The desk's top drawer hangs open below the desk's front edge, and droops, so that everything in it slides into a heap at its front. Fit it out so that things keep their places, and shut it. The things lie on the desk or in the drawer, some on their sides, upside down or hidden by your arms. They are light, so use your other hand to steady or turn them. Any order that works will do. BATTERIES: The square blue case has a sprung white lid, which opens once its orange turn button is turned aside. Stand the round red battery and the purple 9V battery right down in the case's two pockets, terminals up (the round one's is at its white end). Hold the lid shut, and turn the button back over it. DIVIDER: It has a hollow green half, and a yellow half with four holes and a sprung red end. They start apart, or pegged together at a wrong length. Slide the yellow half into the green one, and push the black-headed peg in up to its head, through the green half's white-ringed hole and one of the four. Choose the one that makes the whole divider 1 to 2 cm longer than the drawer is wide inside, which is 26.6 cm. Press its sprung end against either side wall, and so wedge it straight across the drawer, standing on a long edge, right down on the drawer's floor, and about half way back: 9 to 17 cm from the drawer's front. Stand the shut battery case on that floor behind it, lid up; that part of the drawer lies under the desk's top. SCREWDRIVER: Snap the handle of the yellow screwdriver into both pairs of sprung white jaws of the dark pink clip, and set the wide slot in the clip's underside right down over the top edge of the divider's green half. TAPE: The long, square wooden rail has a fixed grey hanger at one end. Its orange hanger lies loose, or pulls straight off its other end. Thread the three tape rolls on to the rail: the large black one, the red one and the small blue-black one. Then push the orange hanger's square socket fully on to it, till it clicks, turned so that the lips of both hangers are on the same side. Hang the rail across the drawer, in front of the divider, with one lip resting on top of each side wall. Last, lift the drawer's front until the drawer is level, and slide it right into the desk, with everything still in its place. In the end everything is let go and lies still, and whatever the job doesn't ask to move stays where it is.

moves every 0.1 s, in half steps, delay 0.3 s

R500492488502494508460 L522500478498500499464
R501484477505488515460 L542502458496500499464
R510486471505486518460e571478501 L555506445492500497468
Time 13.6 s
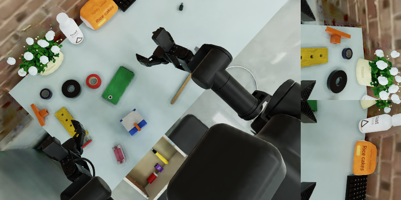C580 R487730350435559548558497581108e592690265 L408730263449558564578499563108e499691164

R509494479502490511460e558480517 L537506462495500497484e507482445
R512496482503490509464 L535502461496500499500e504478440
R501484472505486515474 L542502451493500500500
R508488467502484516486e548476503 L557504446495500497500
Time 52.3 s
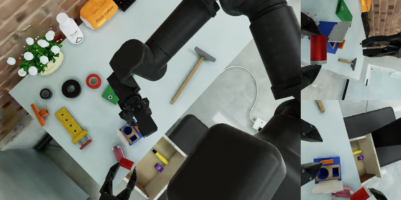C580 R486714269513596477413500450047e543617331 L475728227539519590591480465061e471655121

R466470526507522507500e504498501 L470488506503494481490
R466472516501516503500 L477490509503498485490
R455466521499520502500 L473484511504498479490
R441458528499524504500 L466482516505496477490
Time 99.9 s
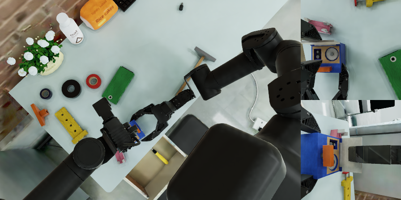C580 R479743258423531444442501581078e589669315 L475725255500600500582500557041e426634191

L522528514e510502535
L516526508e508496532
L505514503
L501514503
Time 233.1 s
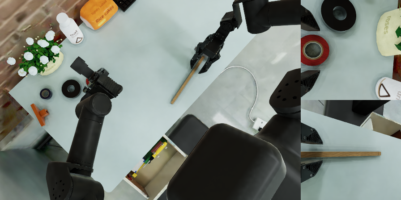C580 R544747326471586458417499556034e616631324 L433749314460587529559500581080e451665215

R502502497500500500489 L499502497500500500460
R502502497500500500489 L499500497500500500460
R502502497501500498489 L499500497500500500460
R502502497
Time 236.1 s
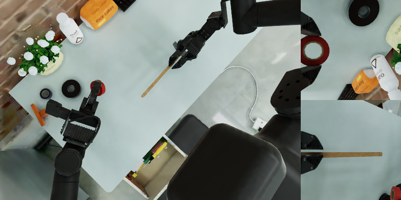C580 R516736327448576462426482565012e612634325 L443728302505567574538430560062e442666171

R443488506500504514490 L510492485515500484490
R432488508501508517490 L510484485520498480490
R443488503498506513490 L508496481513498484490
R452488504498504511490 L507496486512500486490
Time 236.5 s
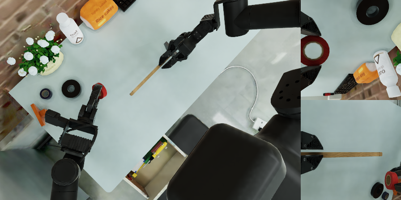C580 R505735328440572464430476568012e609639326 L446725299513555582528418551062e443666165

R451488509500504512490 L507490490514500485490
R451486506500504512490 L503494488513500487490
R459488504500504512490e490524493 L504494491509500489490
R471488505499504509490e494520494 L502496494505500492490e510508492
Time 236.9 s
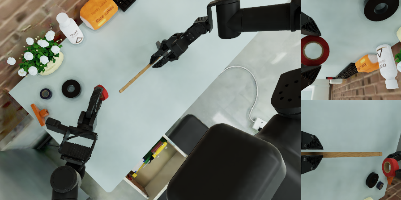C580 R496735328434567466435471570012e605643326 L448723296519544588518410541062e444666161

R486492500 L507496500507500493490e514512497
R493494503 L514496504508498491490
R493494503 L517498504507500493490
R493492503 L513498506507500493490
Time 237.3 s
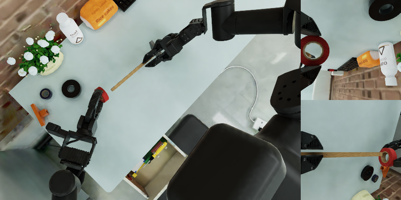C580 R490734329429563467438468572012e603647325 L449722295521537590511407535062e445667159

R493492503 L513498506507500493490
R493492503 L516498505507500493490
R494492501 L511500502505500496490
R493492503 L504502501
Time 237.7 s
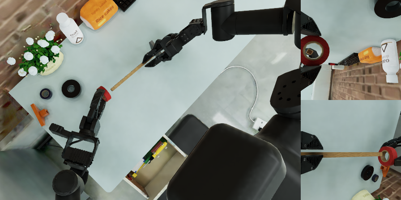C580 R489734329429563468438468572012e603648325 L451721295523531592506405530062e447669159

R495492504
R495492504
R495492504
R493492503
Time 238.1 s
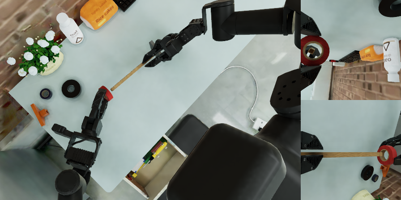C580 R489734329429563468438468572012e603648325 L453721296523528593504404528062e448669159

R494492501
R497494501
R497494501
R496494499
R497494501
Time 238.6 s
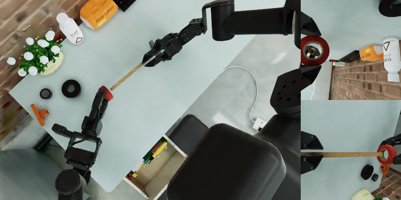C580 R489733329429563468439468572012e603648325 L453721296523528593504404527062e448670159

R496496502
R496496502
R496496502
R496494499
R496494499
R497494501
R497494501
R496494499
R497494501 L513506513499502497490
R496496502 L527514525
R496496502 L537514534
R496494502 L538514537
R496494499 L540516541
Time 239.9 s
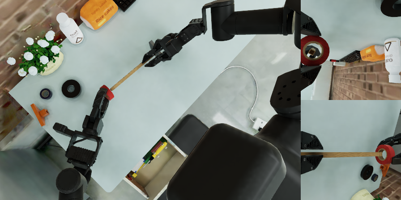C580 R489733329429563468439468572012e603648325 L455722297524527593503404527062e449671161

R497494501 L541518544
R497494501 L540516541
R496494499 L533512534
R496494499 L525512528
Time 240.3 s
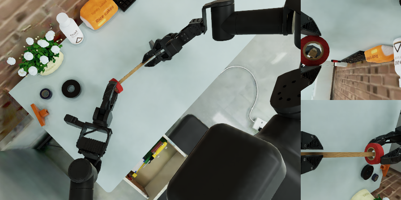C580 R489733329429563468439468572012e603648325 L463725305525527593503404527062e452675167

R497494501 L511506517
R496496502 L508506513
R496496502 L508506513
R496496502 L513506513
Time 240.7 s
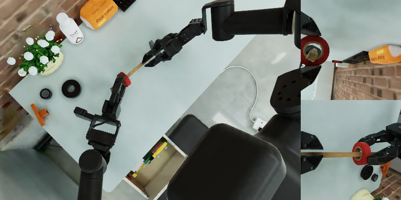C580 R489733329429563468439468572012e603648325 L470728311525527593503404527062e455679173

R497494501 L509504511
R497494501 L507504512
R497494501 L507504512e514510512
R497494501 L508506510e515510510
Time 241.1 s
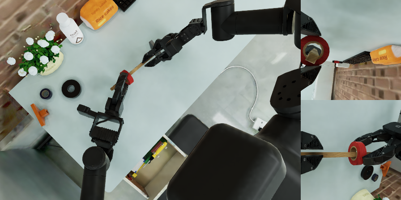C580 R489733329429563468439468572012e603648325 L472729314525527593503404527062e457680175

R497494501 L506504506
R497496501 L503504502498500499516
R497496501 L499502502500500500516
R497496501 L497502501500500500514
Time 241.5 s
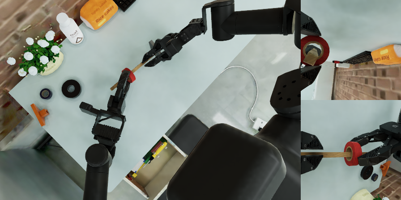C580 R489733329429563468439468572012e603648325 L474729316525527593503404527062e458681177

L497500501500500500506
hold
hold
hold
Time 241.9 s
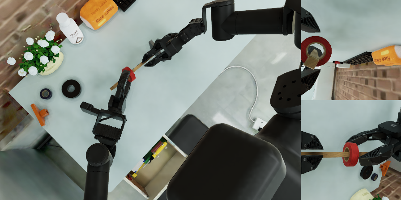C580 R489733329429562468439468572012e603648325 L474730316525527593503404527076e459682177

hold
hold
hold
hold
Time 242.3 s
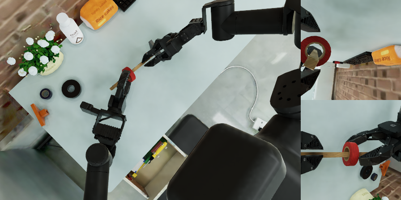C580 R489733329429562468439467572012e603648325 L474730316525527593503404527076e459682177

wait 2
L482492476495500508522
L464484453488500518522
L454478443488498521518
L475484465494498513507
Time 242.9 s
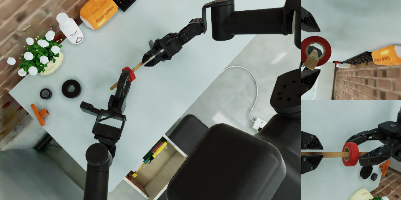C580 R489733329429562468439467572012e603648325 L473730315525528593504404528078e458681176

L476486463493500514500
L470484451488500518500
L454478443488498521500
L475484465494500513500e497486465
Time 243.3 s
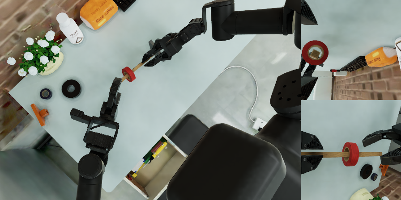C580 R489733329429562468439467572012e603648325 L466727307520538590515408535099e454677167

L470492466492500516500e497486472
L457492460486498524500
L459490468488498521500
L459498485488498521500
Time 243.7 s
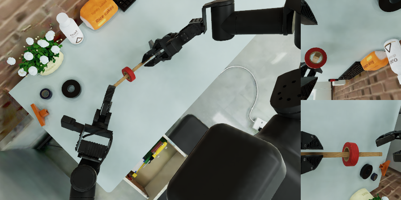C580 R489733329429562468439467572012e603648325 L459724298515547587526413542099e451672159

L446508491483498530500
L439514505481498533500
L440520518481500533500
L443524525481500533500
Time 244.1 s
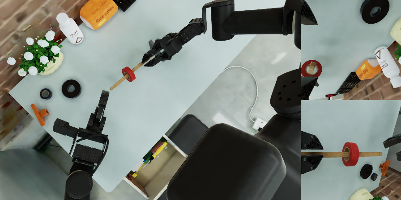C580 R489733329429562468439467572012e603648325 L449724292504557582540424551099e448669157

L439526527481498533500
L442526529482498531500
L441528528481500533500
L441528528481500533500
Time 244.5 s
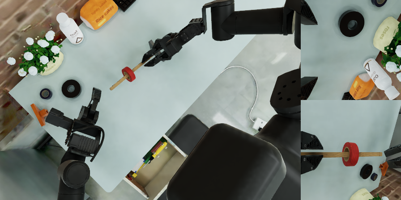C580 R489733329429562468439467572012e603648325 L436729295488568572555444562099e445669165

L441528528481498533500e508512565
L466516519490498519500e508510539
L473516516492498516500
L460518514488498521500
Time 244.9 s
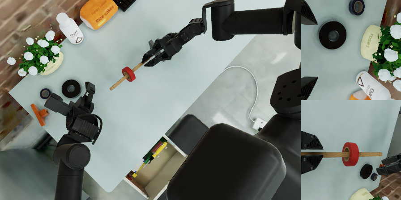C580 R489733329429562468439467572012e603648325 L424735300470572562565468569099e444670177

L466518519488500518500
L481510511492500512500
L483508508493500510500
L483510508493500510500
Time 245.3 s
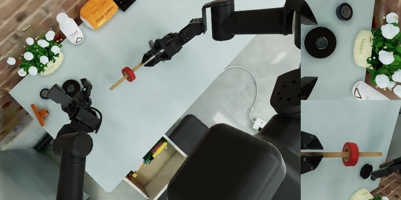C580 R489733329429562468439467572012e603648325 L416738303459572556568483571099e445671185

L483510508493500510500
L487508506495500508500
L488508504496500507500
L487506506496500507500
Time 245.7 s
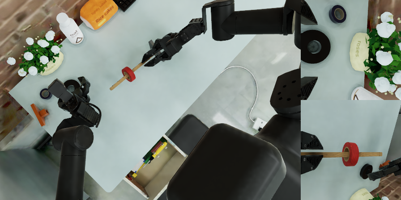C580 R489733329429562468439467572012e603648325 L412740305454572552569492572099e446671190

L488506507496500507500
L488506507497500508500
L493504503497500505500
hold
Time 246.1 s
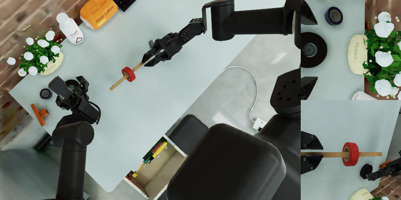C580 R489733329429562468439467572012e603648325 L409742306450571550569497573099e446670193

hold
hold
hold
L503514499
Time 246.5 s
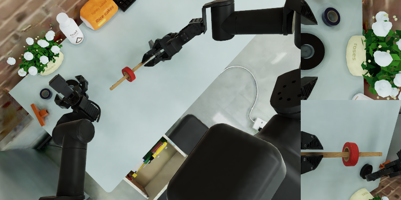C580 R489733329429562468439467572012e603648325 L408742307448570549569501573099e447670195

L503522499
L504524501
L503516499
L503514499
L503514499
